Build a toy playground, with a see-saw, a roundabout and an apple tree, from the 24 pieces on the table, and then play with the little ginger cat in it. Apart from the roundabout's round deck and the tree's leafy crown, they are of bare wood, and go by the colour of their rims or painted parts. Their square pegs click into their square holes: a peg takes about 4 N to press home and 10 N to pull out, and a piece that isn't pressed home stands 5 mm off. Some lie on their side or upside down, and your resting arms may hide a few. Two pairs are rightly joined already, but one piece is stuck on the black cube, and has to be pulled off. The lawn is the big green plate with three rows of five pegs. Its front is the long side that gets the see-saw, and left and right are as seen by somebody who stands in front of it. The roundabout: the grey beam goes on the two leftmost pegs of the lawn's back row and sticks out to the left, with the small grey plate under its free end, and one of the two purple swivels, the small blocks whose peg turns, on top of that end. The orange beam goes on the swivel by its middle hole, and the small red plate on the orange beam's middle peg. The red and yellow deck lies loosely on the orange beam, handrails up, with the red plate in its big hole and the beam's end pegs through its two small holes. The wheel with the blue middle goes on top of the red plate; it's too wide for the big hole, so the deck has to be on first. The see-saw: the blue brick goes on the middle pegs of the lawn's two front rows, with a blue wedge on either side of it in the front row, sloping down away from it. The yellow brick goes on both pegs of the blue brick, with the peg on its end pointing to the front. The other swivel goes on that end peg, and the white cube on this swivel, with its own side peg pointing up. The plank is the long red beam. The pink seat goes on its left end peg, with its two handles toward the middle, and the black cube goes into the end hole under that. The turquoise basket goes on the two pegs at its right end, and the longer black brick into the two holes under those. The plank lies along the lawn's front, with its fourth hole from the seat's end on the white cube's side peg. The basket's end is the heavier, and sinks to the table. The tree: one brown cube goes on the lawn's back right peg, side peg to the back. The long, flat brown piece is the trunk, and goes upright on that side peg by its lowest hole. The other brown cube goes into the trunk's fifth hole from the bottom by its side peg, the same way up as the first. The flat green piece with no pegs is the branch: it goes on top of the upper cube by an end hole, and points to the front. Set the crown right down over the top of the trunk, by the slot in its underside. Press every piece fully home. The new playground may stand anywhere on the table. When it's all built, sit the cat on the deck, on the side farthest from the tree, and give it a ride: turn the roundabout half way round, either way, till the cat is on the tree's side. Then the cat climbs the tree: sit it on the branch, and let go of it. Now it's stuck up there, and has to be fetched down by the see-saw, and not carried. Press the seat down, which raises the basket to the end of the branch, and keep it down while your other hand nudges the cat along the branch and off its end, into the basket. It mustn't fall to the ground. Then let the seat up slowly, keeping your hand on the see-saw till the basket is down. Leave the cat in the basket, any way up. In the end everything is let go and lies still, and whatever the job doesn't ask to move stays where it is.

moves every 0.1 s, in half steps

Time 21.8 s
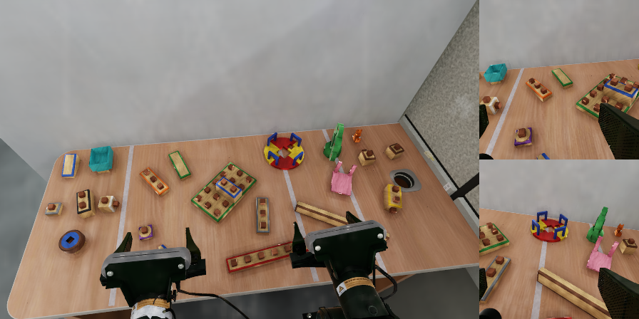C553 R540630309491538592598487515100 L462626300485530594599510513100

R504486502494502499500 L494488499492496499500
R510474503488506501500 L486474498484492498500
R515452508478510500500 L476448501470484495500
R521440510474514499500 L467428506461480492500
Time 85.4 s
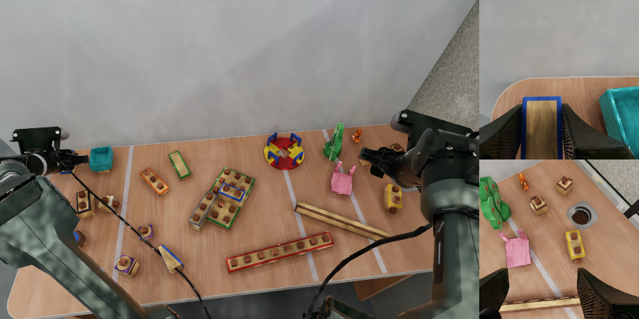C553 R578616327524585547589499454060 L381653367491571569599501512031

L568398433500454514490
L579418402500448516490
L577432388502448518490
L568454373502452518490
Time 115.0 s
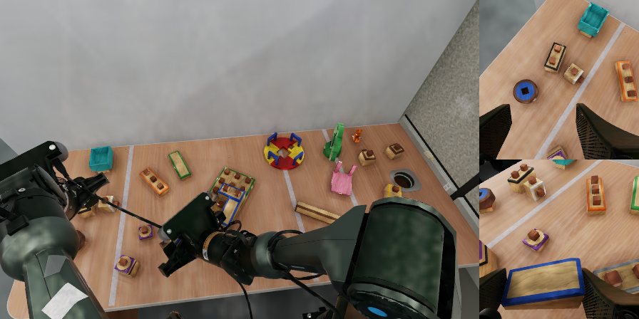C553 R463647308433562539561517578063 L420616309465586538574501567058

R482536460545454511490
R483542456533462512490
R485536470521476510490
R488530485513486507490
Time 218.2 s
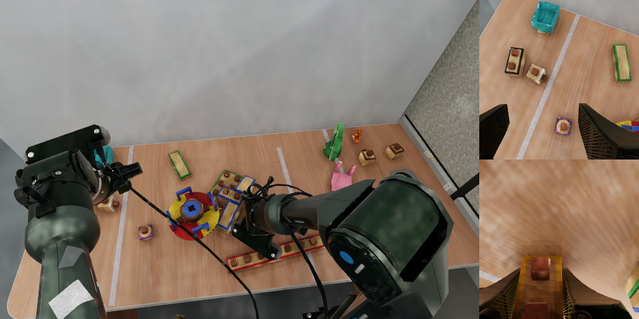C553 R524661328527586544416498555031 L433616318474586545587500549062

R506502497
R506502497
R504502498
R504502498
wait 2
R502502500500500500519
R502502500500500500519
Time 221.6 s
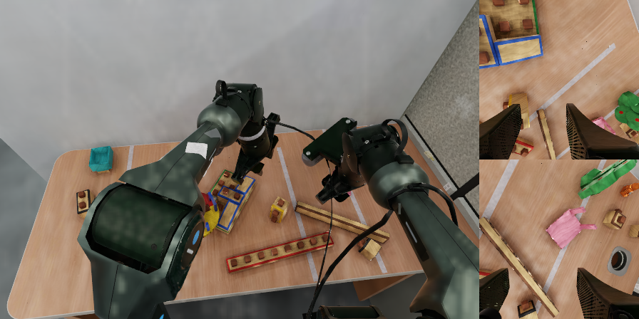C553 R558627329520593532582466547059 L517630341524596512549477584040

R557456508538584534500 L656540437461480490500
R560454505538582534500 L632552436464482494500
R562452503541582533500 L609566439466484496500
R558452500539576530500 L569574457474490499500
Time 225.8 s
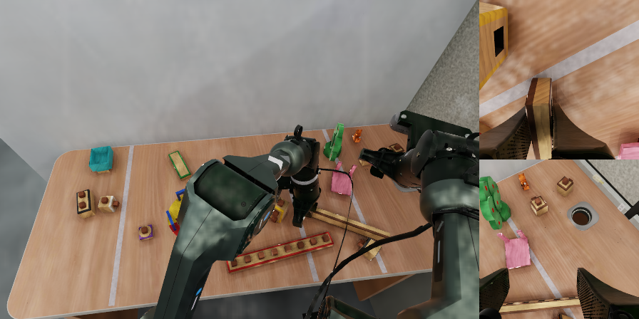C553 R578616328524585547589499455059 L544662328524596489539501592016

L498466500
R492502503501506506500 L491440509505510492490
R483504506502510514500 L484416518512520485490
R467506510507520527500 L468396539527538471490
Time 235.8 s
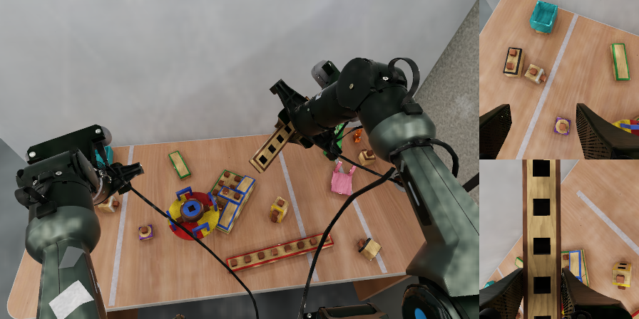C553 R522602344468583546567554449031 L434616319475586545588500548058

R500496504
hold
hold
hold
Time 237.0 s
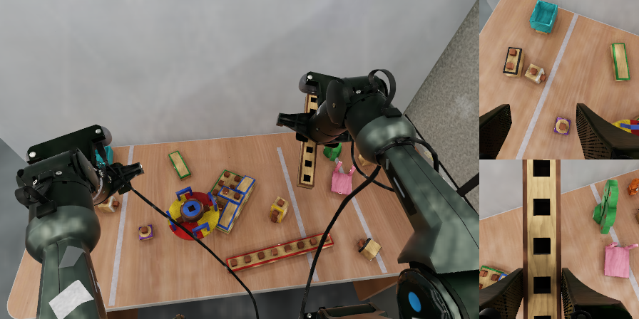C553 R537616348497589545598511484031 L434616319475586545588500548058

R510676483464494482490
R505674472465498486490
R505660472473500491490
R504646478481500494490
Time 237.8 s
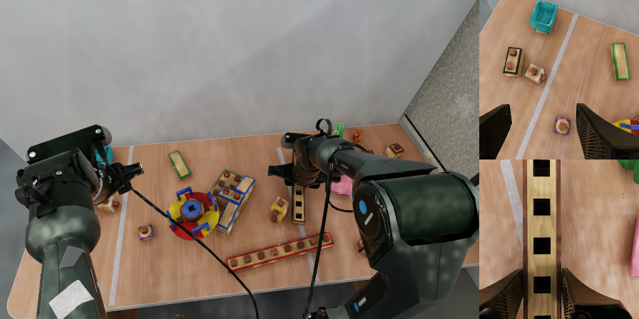C553 R537656346503596528599500488031 L434616319475586545588500548058

R503548490494504499490
R505536489494504499490
R505530487494504499490
R506526485494502499490
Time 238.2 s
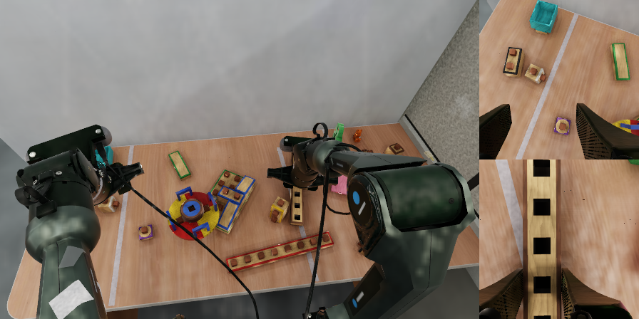C553 R537659347503596529599500488031 L434616319475586545588500548058

R504524482494502499490
R504524482492502499490
R506524483492504499490
R506526483492504499490
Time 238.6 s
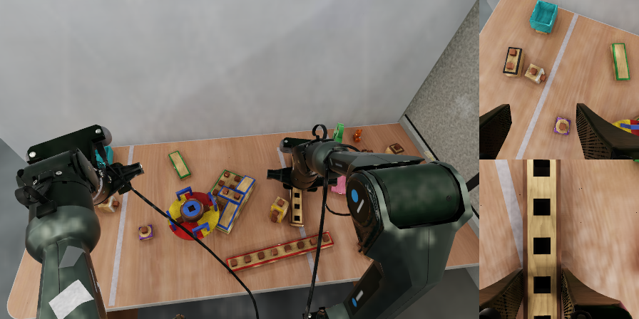C553 R537661347503596529599500488031 L434616319475586545588500548058

R506522483494504499490
R504520482494504499490
R504518482492504499490
R504518482492502499490
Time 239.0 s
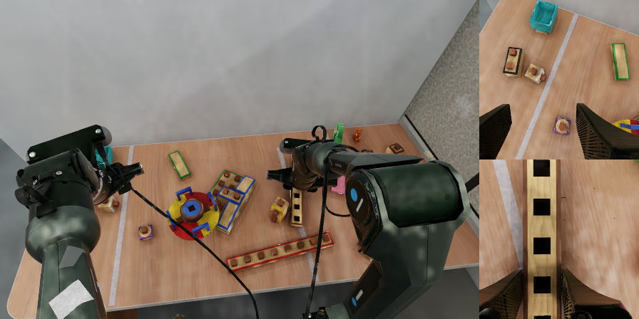C553 R537661347503596529599500487031 L434616319475586545588500548058

R506518483492502499490
R504514484494502499490
R503510488
R503506492
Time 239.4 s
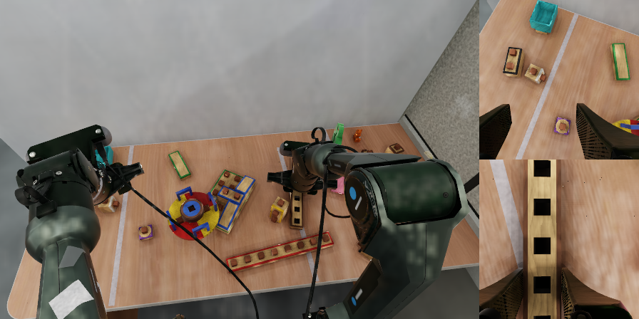C553 R538663346504596527599500487031 L434616319475586545588500548058

R503506494
R502504496
R500504496
R500504496
R500504496
R500504496
R502502496
R502502496
R500502496
R500502496
R500502496
R502502496498502500519
R500502496498502500519
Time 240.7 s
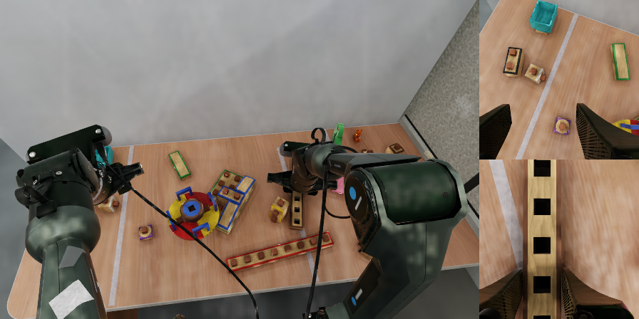C553 R538663345504596527599500487040 L434616319475586545588500548058

R500502496498502500516
hold
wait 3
R501488494
R499472492
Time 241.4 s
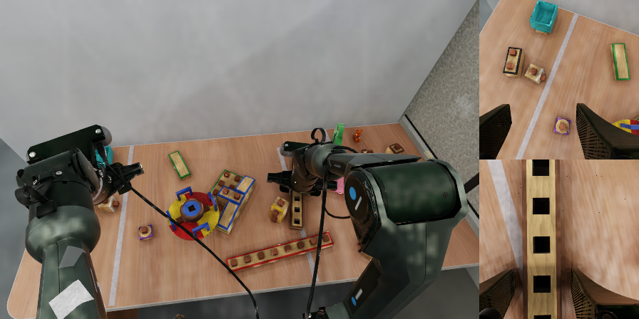C553 R538663345504596526599500486048 L434616319475586545588500548058

R499442488
R497414490504498500500
R512382515510508497505
R529360543515518494505
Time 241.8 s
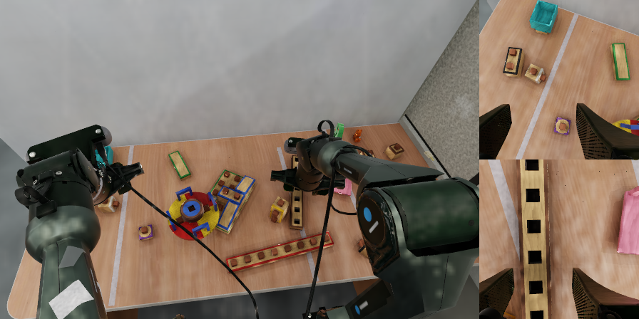C553 R540652342507597523599497483052 L434616319475586545588500548058

R563366567519534488500
R592382574522548484500
R616412577526558481500
R628434580526562479500
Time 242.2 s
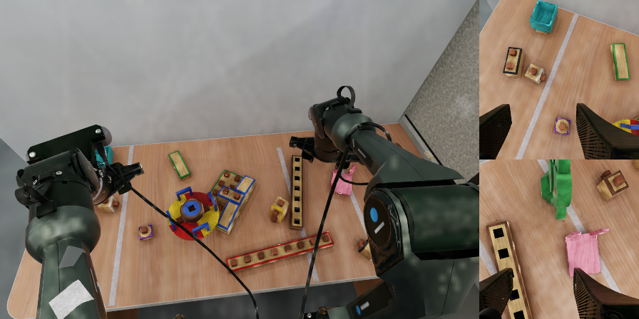C553 R554638352523593527590490458053 L434616319475586545588500548058

R636452579530562479500
R638460577533562477500
R643468572537560478500
R643474568539558476500
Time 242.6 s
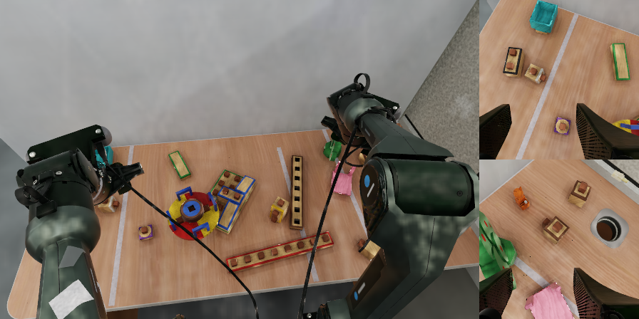C553 R577636362545586526568486428053 L434616319475586545588500548058

R642496564541556476500
R636512563541552474500
R609536556536538480500
R583552547532524485500
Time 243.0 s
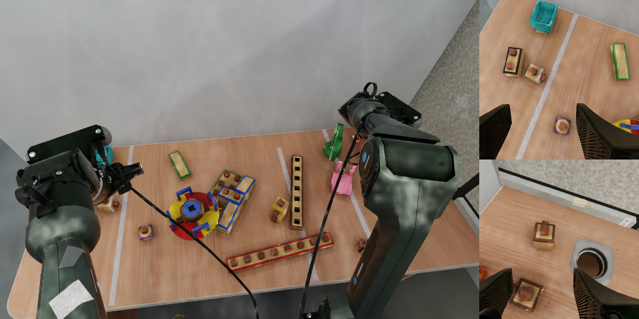C553 R598644368562575523543491410053 L434616319475586545588500548058

R562548543525512491500
R550538542521504496500
R538522536514500498500
R533506534512498497500
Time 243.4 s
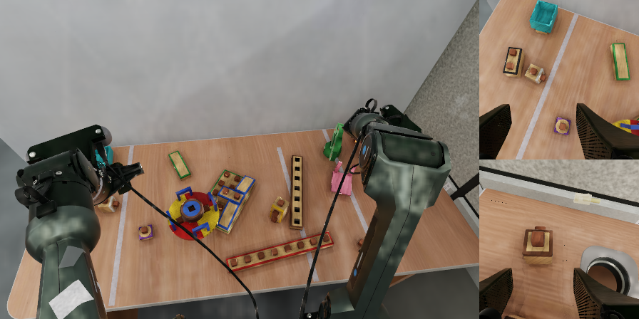C553 R606655371565572524539495408053 L434616319475586545588500548058

R523492533512498497500
R517484530512498497500
R511478527510498499500
R507474525510498499500
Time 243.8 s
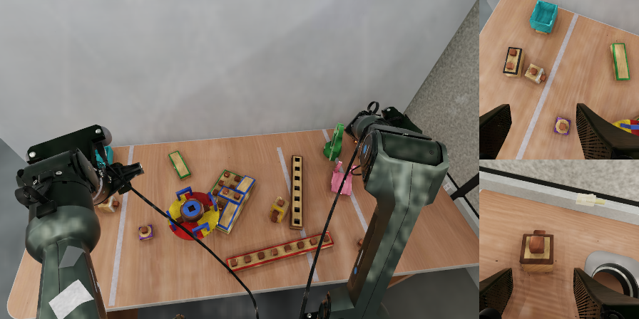C553 R608657372565572524539496408053 L434616319475586545588500548058

R504474523510498499500
R502474522510496499500
R502474522510496499500
R502476520508496499500
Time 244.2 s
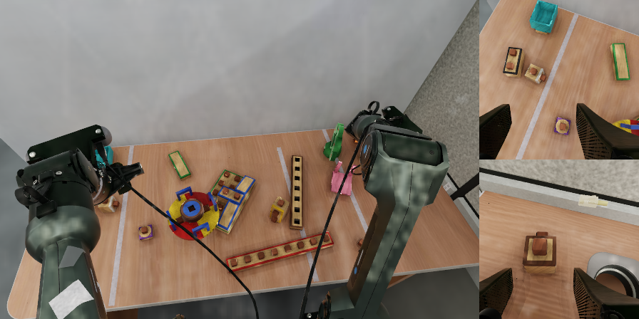C553 R608656373565572526540497408053 L434616319475586545588500548058

R502476516508498499500
R503480512506500499500
R503484508
R502488504
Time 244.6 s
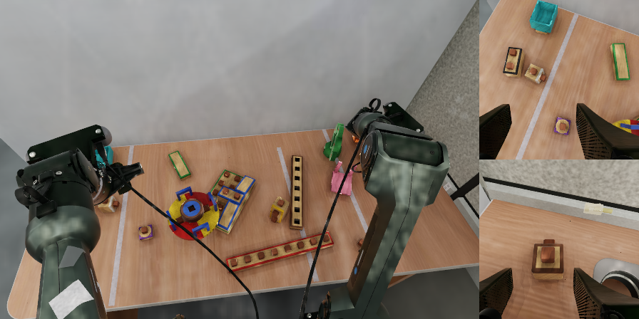C553 R608654375565571528540499408053 L434616319475586545588500548058

R500494500
hold
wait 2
R508510497
R516516498498502500500
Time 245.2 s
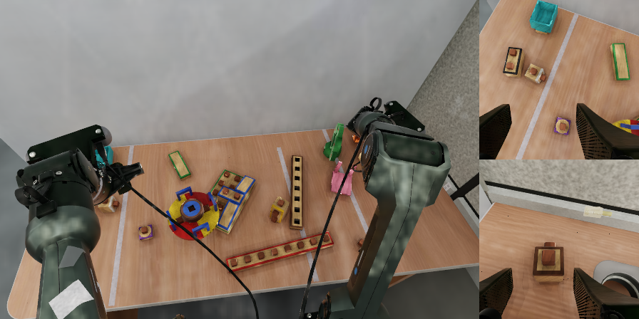C553 R609653375565570528540500408053 L434616319475586545588500548058

R526526503
R529536509
R525538511
R521536510
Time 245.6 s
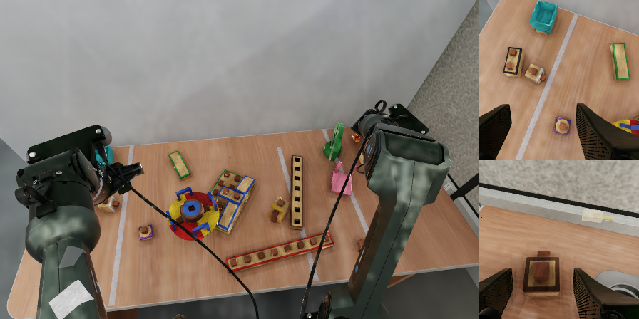C553 R613657376566570527539499408053 L434616319475586545588500548058

R513528507
R509522507
R504516504500500502460
R502512504500500502460
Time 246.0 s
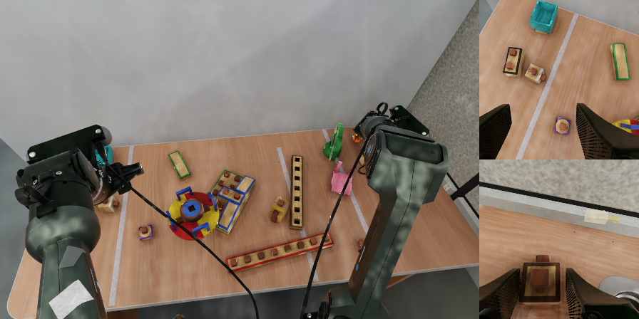C553 R615659377566570527539499408039 L434616319475586545588500548058

R500512502500500502462
R500512502498500502470
R498514502498500502470
R498514500498500502470
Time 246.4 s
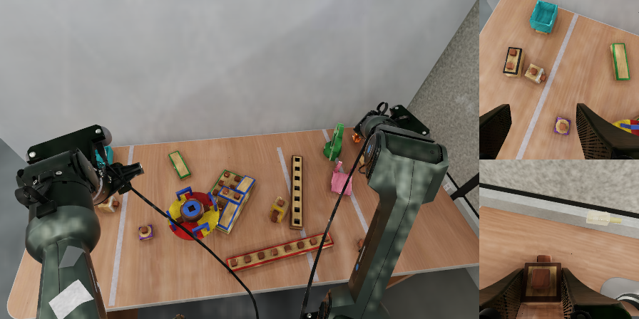C553 R615659377566570528539500408031 L434616319475586545588500548058

R498512498
R498512498
R498510498
R498510498
R498510498
R498510498
R498508496
R498508496
R498508496
R498508496
R498508498
R498506498
R498506498
R498506498
R498506498
R498506498
R498506498
R498506498
R498506498
R498504498
R498504498
R500504498
R500504498
R500504498
R500504498
R498488498
R498474498
R503456476499508506490
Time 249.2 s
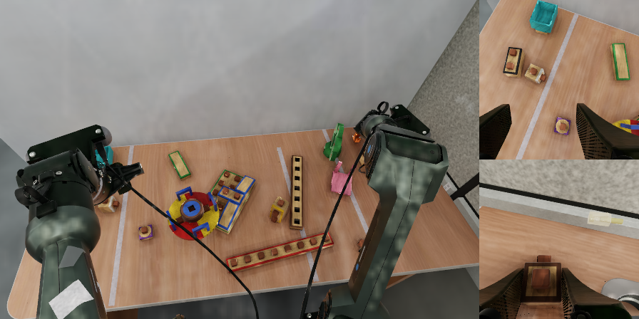C553 R615659377565571527539500408031 L434616319475586545588500548058

R507440454499516510490
R510436409502532522490
R516432371503546530490
R504428354508554539490
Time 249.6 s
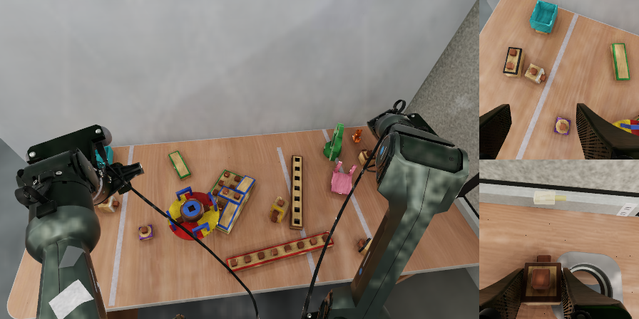C553 R614657362556582513521502402031 L434616319475586545588500548058

R490428352512556541490
R461430361515554548490
R442432369519552550490
R420430387524548555490
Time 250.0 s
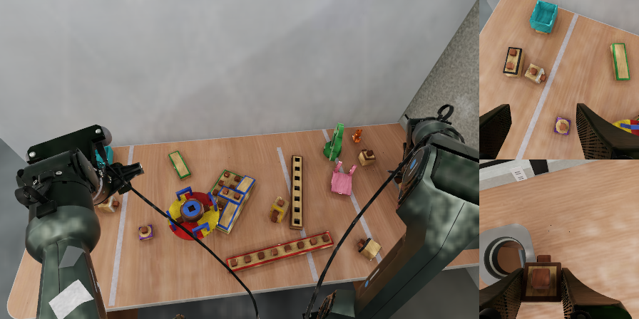C553 R607652338531595503487507401031 L434616319475586545588500548058

R404428401530546558490
R391426428536542558490
R385424447542538559490
R385430469546536559490
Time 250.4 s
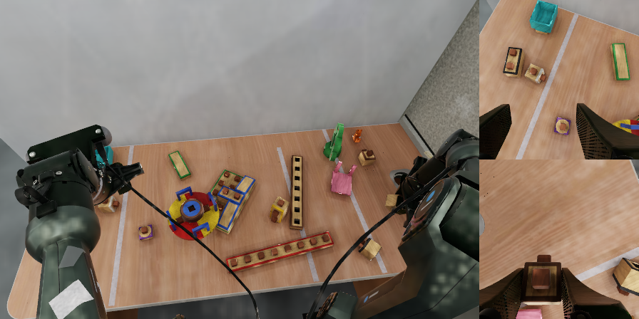C553 R589644324498599515457513411031 L434616319475586545588500548058

R389436482548534560490
R400456499548532560490
R409474508548530560490
R438510517538530554490
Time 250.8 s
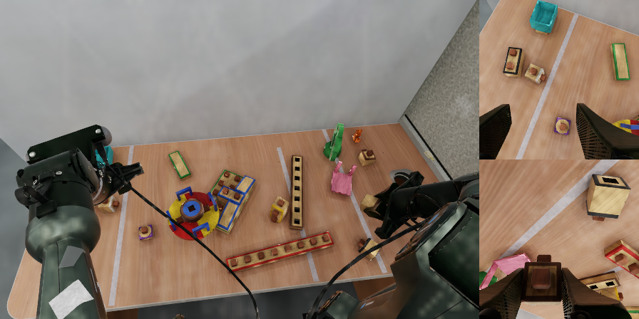C553 R573643323468586540434509426031 L434616319475586545588500548058

R461536522531530550490
R484550520520524538490
R498554518516520524490
R509540513511512507490
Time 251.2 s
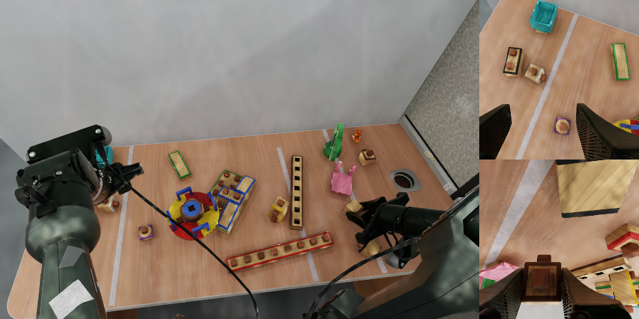C553 R567653324454572552422496437031 L434616319475586545588500548058

R511528509510506499490
R513512507509500493490
R511504505507498493490
R510496505505498492490
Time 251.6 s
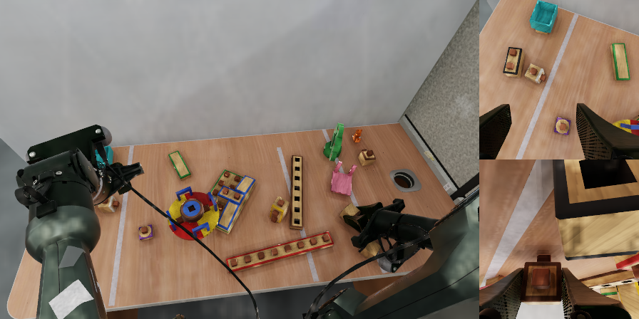C553 R568658325455571554421496439031 L434616319475586545588500548058

R510492505505498492490
R510494505505498492490
R510496503503498492490
R510498503503498492490
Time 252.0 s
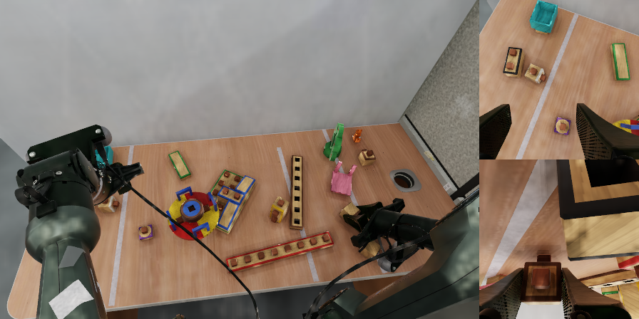C553 R568658325454570555421496439031 L434616319475586545588500548058

R510500501503498492490
R508500501503498492490
R508500501501498490490
R510500499501498490490
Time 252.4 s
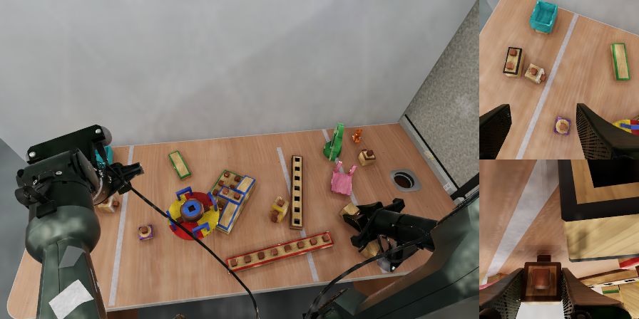C553 R568658326454569556421497439031 L434616319475586545588500548058

R510500499499498490490
R510500499499496492490
R508498499499498492490
R510498499501498492490
R510498499501498492490
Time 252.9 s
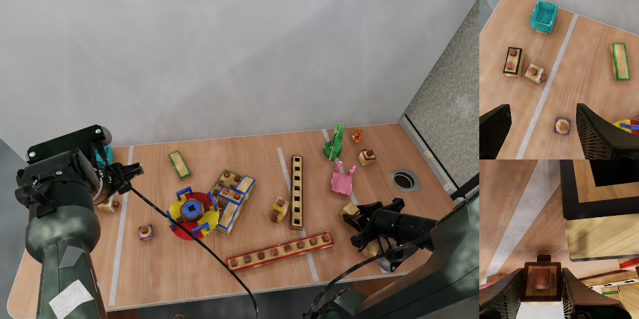C553 R568658326455569556421498439031 L434616319475586545588500548058

R508498501
R506498501
R506498501
R506498501
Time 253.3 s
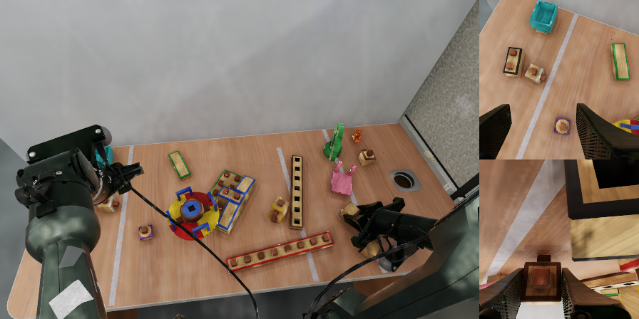C553 R568658325455570555421499438031 L434616319475586545588500548058

R504498502
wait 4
R502500500500500500519
R502500500500500500519
R500498500500500502516
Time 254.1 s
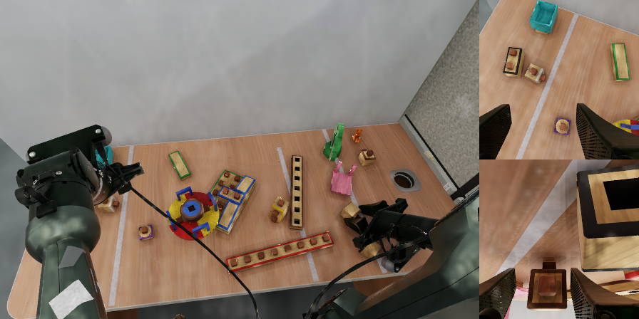C553 R570659325459573555421501439048 L434616319475586545588500548058

R490492503503498506500
R486492502503498508500
R486492502503498506500
R490494501
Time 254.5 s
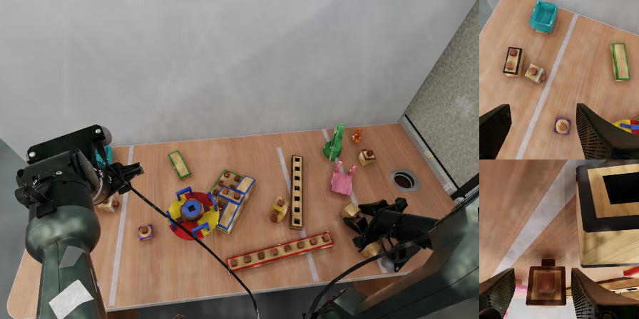C553 R569659325457572555421501438049 L434616319475586545588500548058

R499486492
R508476481
R509462475501486494500
R505454472504470484500
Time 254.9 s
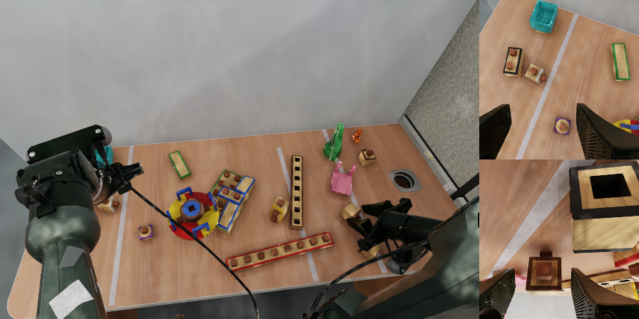C553 R570655323455571554424502435049 L434616319475586545588500548058

R494458477509448471505
R484468482512432463505
R481480488515422457500
R481488490517416456500
